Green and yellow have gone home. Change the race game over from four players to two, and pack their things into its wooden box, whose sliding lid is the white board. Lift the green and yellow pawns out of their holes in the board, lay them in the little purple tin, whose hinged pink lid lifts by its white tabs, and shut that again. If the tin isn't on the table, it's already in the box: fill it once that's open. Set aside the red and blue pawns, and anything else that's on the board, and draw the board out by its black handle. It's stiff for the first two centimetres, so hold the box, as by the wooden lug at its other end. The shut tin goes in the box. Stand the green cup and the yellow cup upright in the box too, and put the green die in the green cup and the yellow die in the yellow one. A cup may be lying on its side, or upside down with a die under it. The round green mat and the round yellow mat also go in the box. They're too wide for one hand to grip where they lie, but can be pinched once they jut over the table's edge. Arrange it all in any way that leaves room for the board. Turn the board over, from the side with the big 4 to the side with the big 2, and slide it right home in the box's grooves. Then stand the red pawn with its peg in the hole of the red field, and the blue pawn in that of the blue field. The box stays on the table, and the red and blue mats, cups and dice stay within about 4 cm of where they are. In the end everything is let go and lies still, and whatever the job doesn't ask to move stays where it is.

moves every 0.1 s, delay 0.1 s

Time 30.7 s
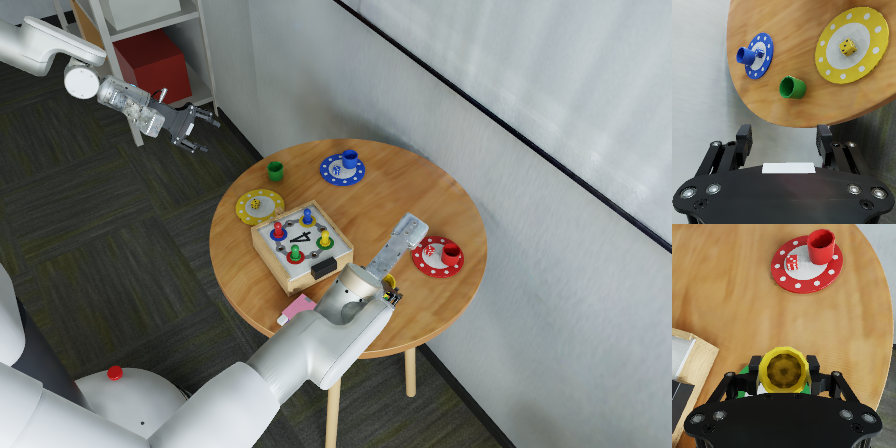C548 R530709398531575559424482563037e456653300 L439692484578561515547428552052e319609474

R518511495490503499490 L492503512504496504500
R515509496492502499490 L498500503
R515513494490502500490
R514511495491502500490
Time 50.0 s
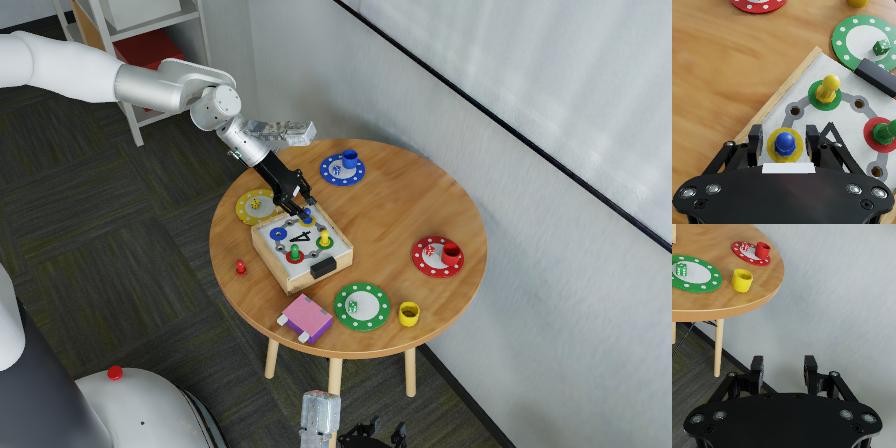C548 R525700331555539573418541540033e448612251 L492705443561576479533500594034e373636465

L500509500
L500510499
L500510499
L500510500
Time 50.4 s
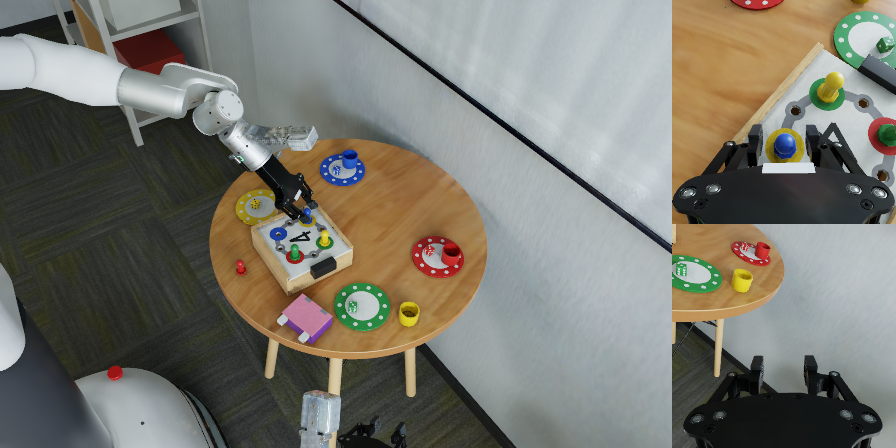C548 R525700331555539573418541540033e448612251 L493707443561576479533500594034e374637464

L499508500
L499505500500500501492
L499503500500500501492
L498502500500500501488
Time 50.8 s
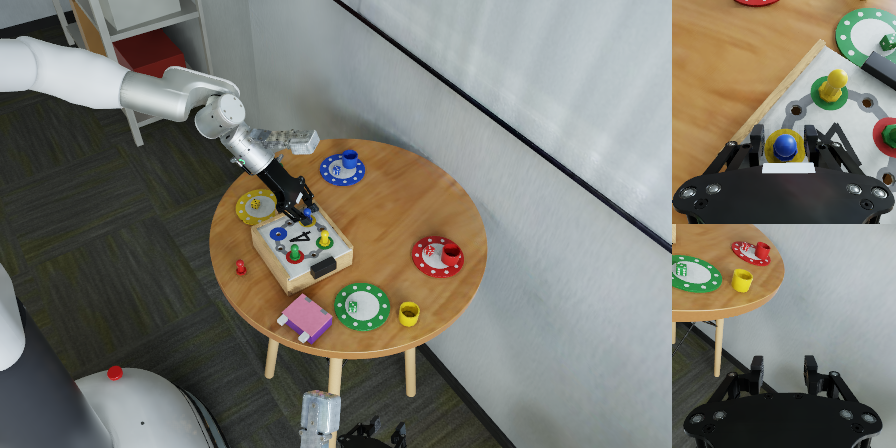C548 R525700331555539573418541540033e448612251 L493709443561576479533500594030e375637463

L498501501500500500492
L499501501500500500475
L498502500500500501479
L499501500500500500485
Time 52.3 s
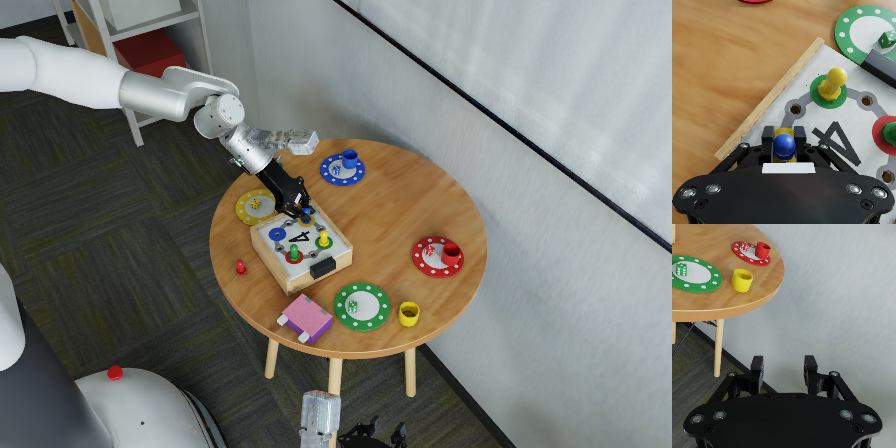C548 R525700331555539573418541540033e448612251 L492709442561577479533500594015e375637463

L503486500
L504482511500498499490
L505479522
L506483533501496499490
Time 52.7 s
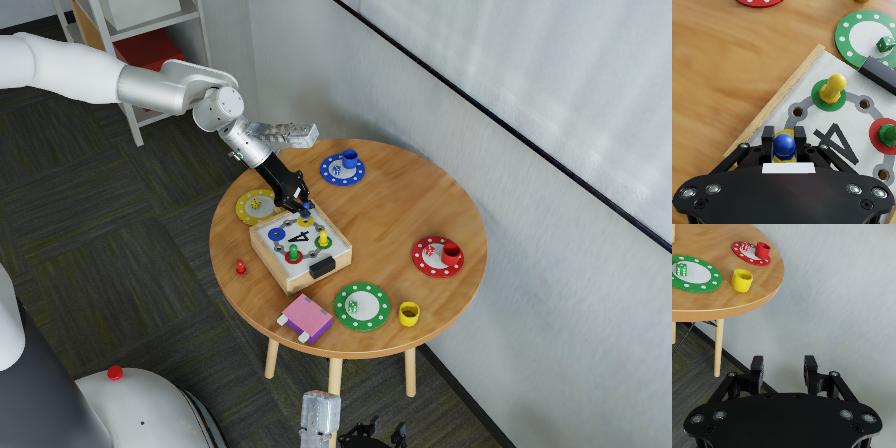C548 R525700331555539573418541540033e448612251 L492705445560577479532501595015e374636464

L507490538501494499490
L505494539500494500490
L505505536500492500490
L506515532501490499490
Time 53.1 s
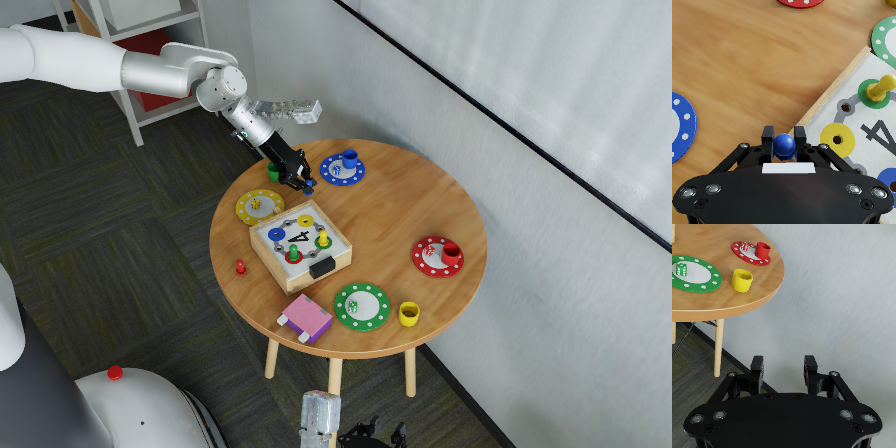C548 R525700331555539573418541540033e448612251 L494703459561577484525500597015e375633466

L505521524500491499490
L503513513499495500490
L502511509500495500490
L504513507500495499490
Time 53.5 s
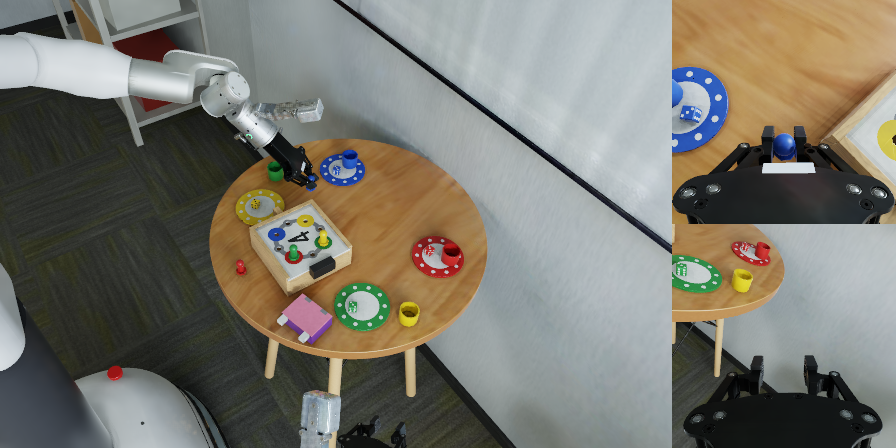C548 R525700331555539573418541540033e448612251 L495710468563577491514499599015e376636463

L502516506499495499490
L502512506499496499490
L502509505500497499490
L503505503
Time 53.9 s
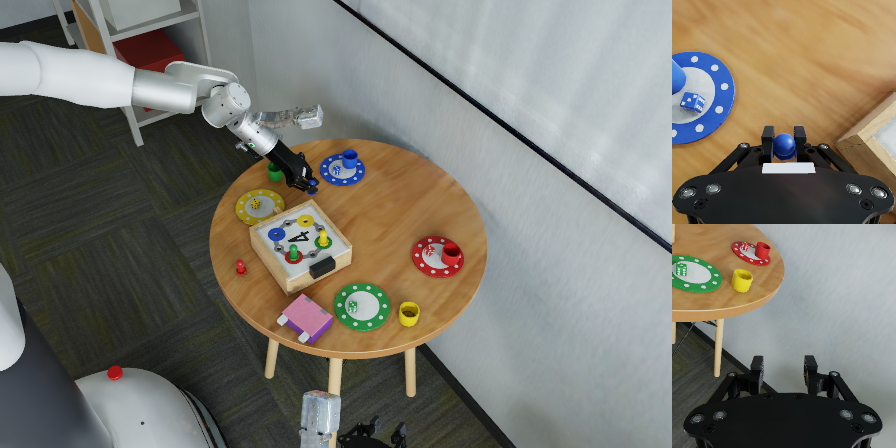C548 R525700331555539573418541540033e448612251 L495716470564577495509500600015e378638461

L503504501
L503504501
L502505500
L501504500
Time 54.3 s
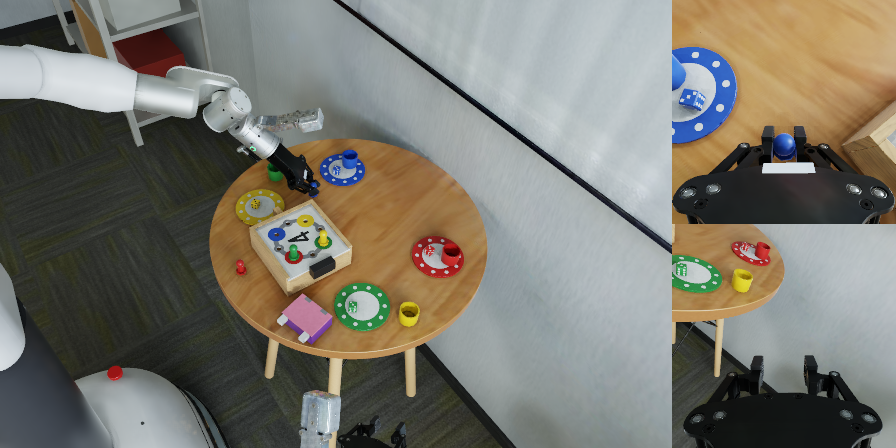C548 R525700331555539573418541540033e448612251 L495719471564576496507500600015e379639460

L501503499
L502504500
L502502500500500500519
L501500500500500500519
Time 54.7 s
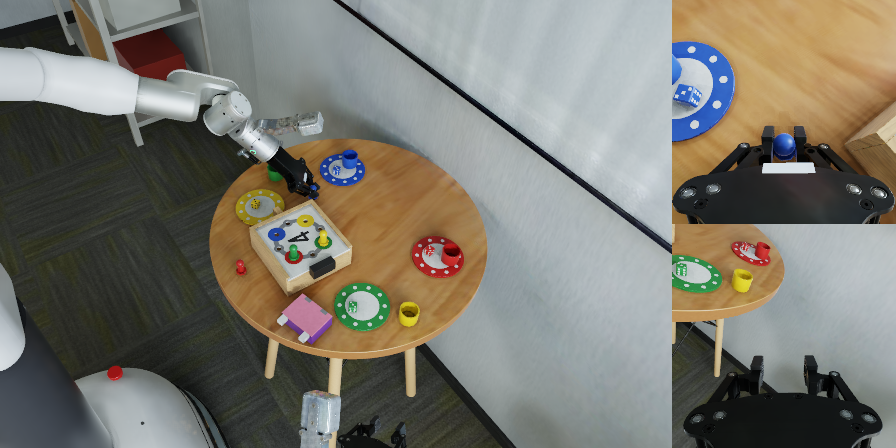C548 R525700331555539573418541540033e448612251 L495721471564576496507500600016e379640459

L501499500500500500515
L502499500
L502499500
L502498499
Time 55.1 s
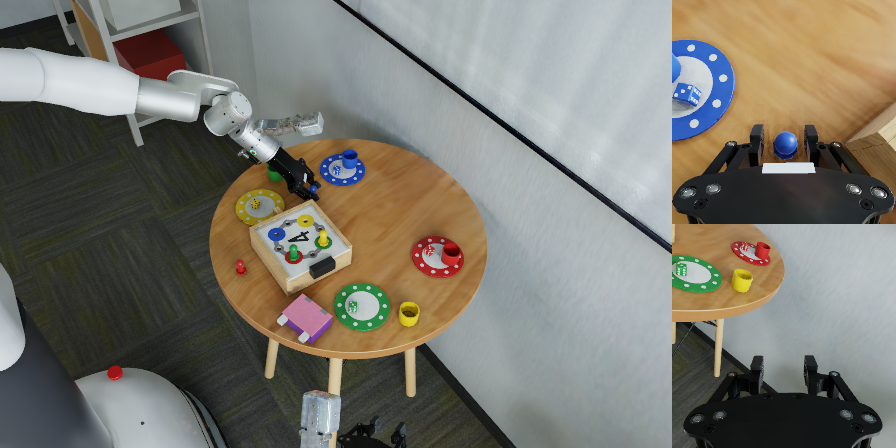C548 R525700331555539573418541540033e448612251 L495721471564577496507500600032e379640459

L501498500
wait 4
R494503507502501500486 L498491500
R489505513504501501486 L495483501
R480509522506501504491 L495481501
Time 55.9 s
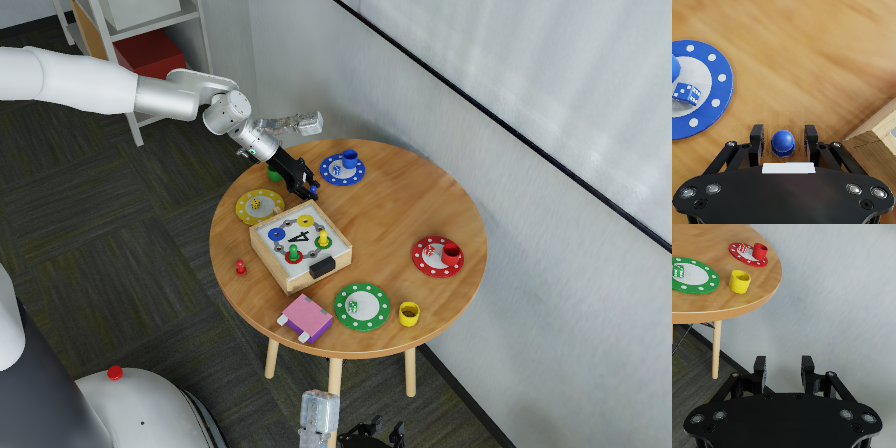C548 R524700332556538573419540542025e448613251 L494719470564577496507500600032e378639460

R477510526508502504500 L496482500
R478510524507501504500 L496486500
R478511523506501504500 L499492501
R478510524507501504500 L500497501
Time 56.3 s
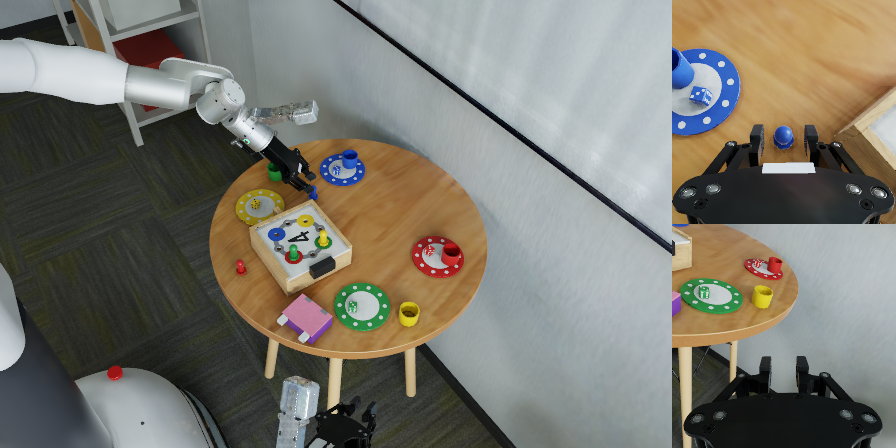C548 R516704341557533575418532548020e450617254 L492713471564577495508500600032e374638463

R476511525507500505500
R477511524507501504500
R477510526508502504500
R476511526507501505500
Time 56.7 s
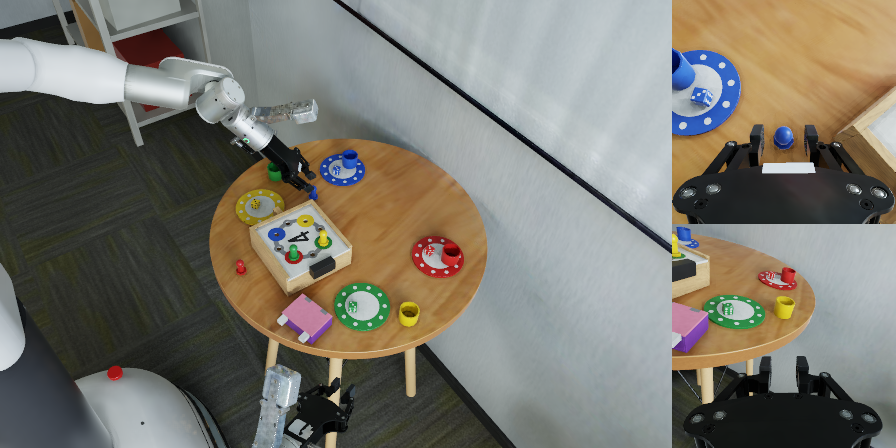C548 R508708351557528577418522552020e451624257 L492713471564577495508500600032e374638463

R476511525507500505500
R477511525508501505500
R478511523507501504500
R480510521506500504500
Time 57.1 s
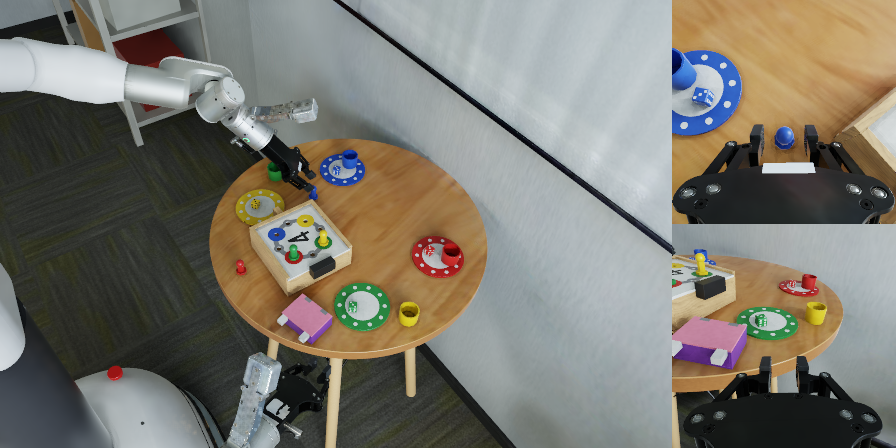C548 R499712361556523580417511555020e452632262 L493713471564577495507500600032e374638463

R484509518505500503500
R487507515504501503500e494517507
R489505512503501502500e494514505
R492504509503500501500
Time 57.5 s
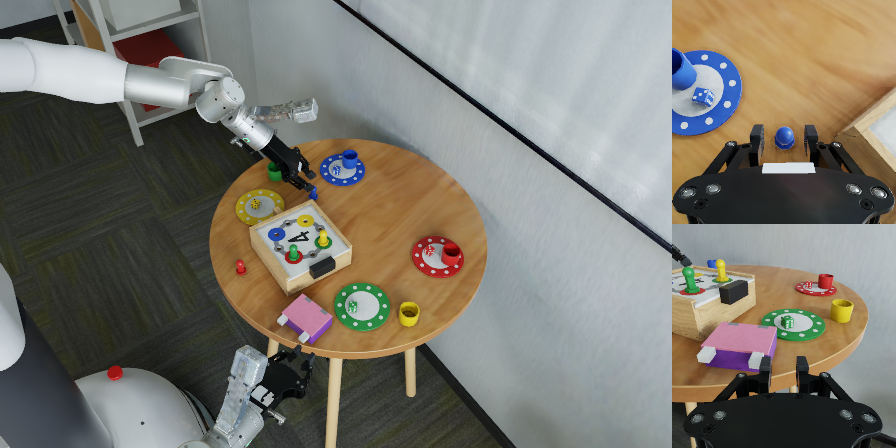C548 R492715369555520581417503556020e451638266 L493713471564577495507500600032e374637463

R496502505
R497501505501500501500
R497501506502501501500
R496501506
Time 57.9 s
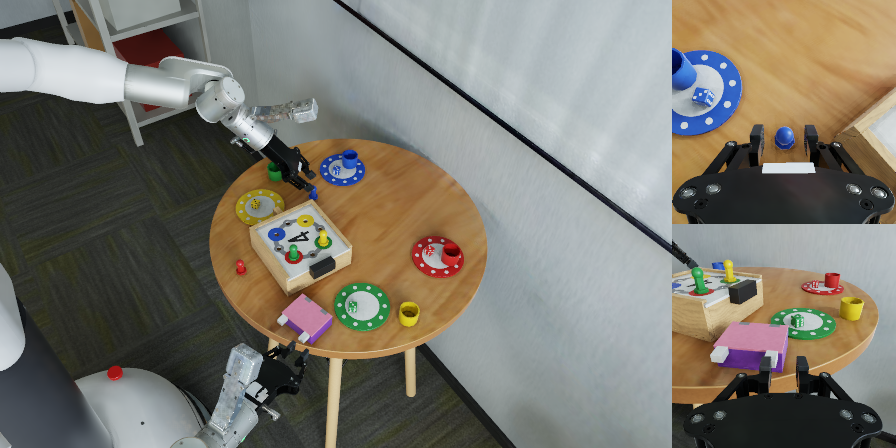C548 R490716371555519581417500556020e451641268 L493713471564577495507500600032e374637463

R496502505502500501500
R497502505
R497502505
R499500503
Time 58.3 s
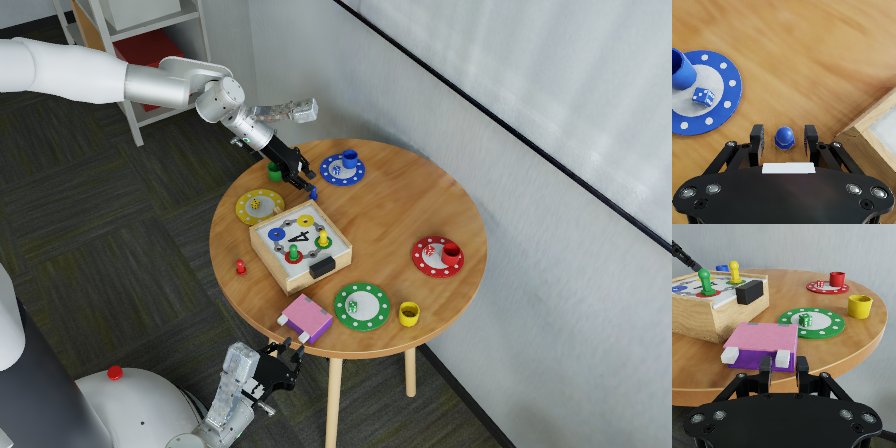C548 R488717373555518582417498556020e450643269 L493713471564577495507500600032e374637463

hold
hold
hold
R504502505
R507504508501500500500
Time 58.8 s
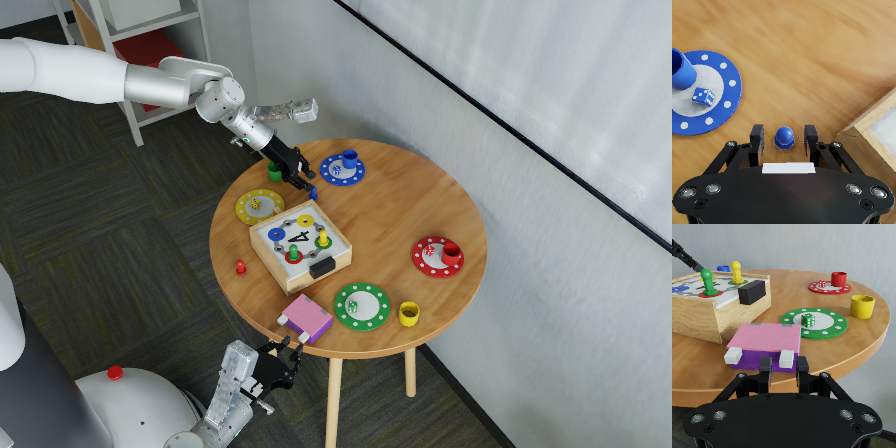C548 R488717374555518582417498556020e450644270 L493713471564577495507500600032e374637463

R507503510
R507501507
R505501507
R505501506
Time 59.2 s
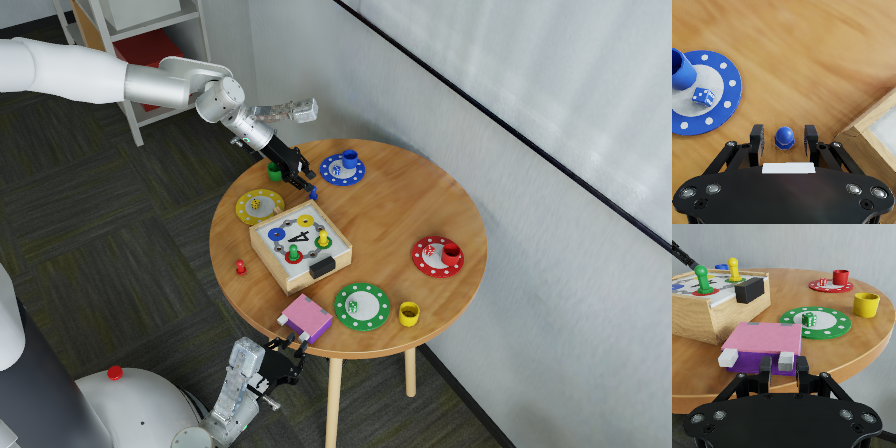C548 R490719377555517582417497556020e451646272 L493713471564577495507500600032e374637463

R505501507
R506502507
R505501506
R503500504500500500487
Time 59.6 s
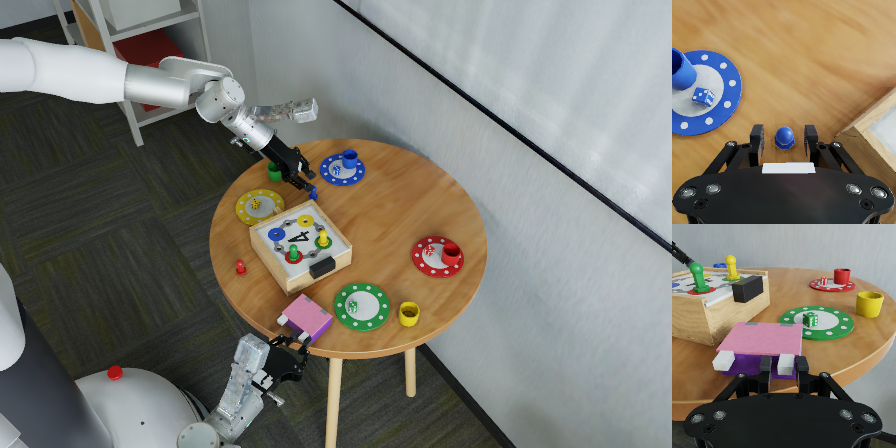C548 R491721379555517582417497556020e451647274 L493713471564577495507500600032e374637463

R502499502500500500487
R502498501500500500493
R502498501500500500495
R501499501500500500495
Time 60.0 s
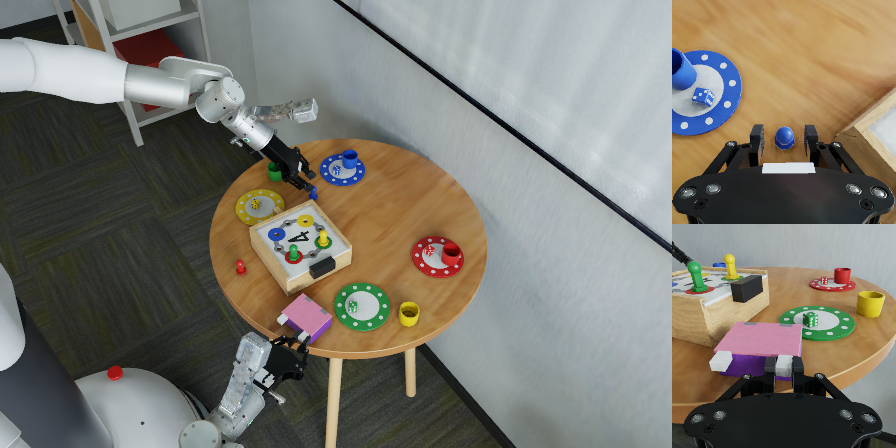C548 R492721379555518582417497556013e451647275 L493713471564577495507500600032e374637463

R501499501500500499495
hold
hold
hold
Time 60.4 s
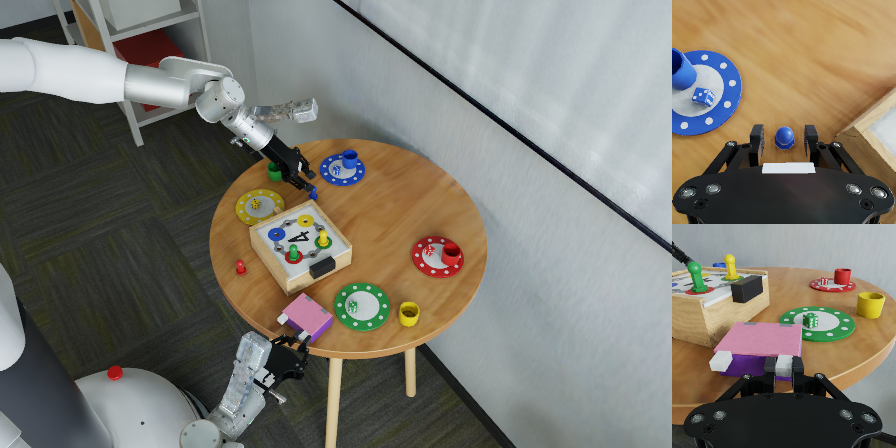C548 R492721380555517582417497556013e451647275 L493713471564577495507500600032e374637463

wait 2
R500497500497500504490
R500494500493500507490
R500489500489499510490
R500488500487499512490
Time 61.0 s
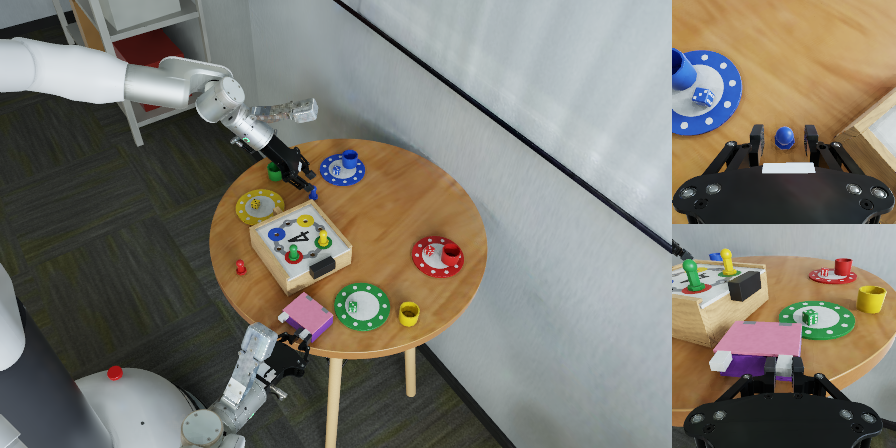C548 R492720380553528580418496557012e453643272 L493713471564577495507500600032e374637463

R501485502487499512490
R501485503486500512490
R502485504486500512490
R502484505487499512490
